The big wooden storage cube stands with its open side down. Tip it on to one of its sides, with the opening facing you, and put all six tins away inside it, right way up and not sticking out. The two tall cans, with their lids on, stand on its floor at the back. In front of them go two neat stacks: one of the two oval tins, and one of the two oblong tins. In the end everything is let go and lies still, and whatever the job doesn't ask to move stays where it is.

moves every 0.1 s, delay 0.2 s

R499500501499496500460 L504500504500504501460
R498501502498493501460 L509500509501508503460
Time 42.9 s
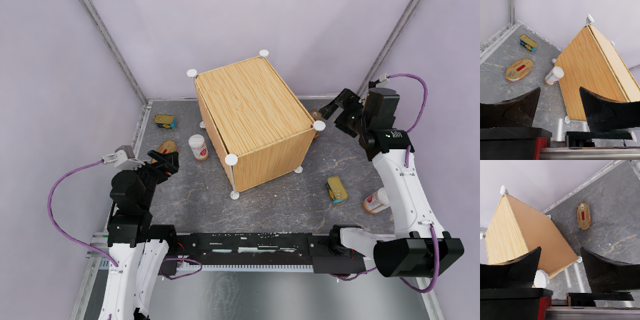C561 R572645372494545589585549481084 L432653340497520598582445514085

R496502504496484502460 L519500518502517507460
R495500506495477502460 L527498525505524510460
R488497509497467503460 L536494527510533514460
R479496509500459504476 L541490527514538517476
R470499508503454505500 L547485522518543516500
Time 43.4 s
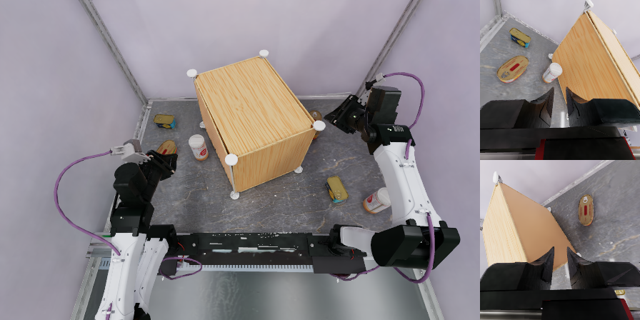C561 R572649375479552583585551490000 L438658346512526596586449503001

R466502507505452507500 L551482518520545515500
R463502507508453509500 L556481510523545515500
R462501507510453511500 L560479504526545515500
R463499505511457513500 L561478497529540514500
R464498504511460514500 L561475492532537513500
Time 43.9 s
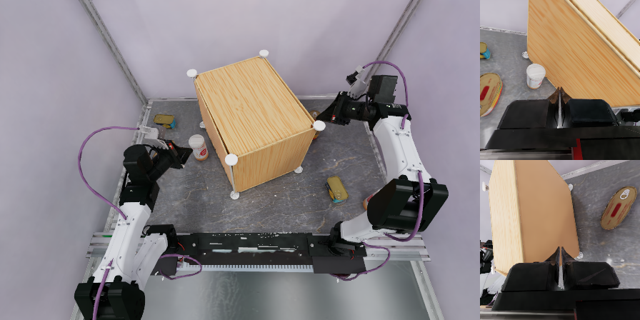C561 R561655381437549560574559530000 L454662353552523582583462459000

R467496500509466513500 L552475490532528511500
R467493497508471512500 L545480490529522509500
R471490493507477511500 L534485493523514506500
R475489491505483509500 L526488496518509505500
R483488492504488507500 L514490500513504503500
